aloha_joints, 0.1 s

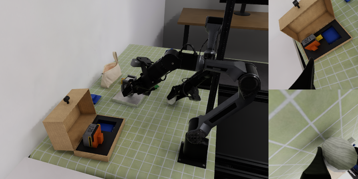R joints 90 100 -40 -66 44 -1, 143 -20 45, 64 13 -76, 43 75 50, 58. L joints 0 55 -52 0 48 32, 259 307 253, 71 -2 -70, -36 -87 -34, 81. Camera 0 1059 745, 27 -81 -52, -95 -32 0
[-0.001, 0.965, -0.900, 0.002, 0.845, 0.555, 0.81, 1.566, 1.750, -0.692, -1.145, 0.775, -0.017, 0.58]

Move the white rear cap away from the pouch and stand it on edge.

[-0.001, 0.965, -0.900, 0.002, 0.845, 0.555, 0.81, 1.573, 1.780, -0.677, -1.185, 0.769, 0.036, 0.17]
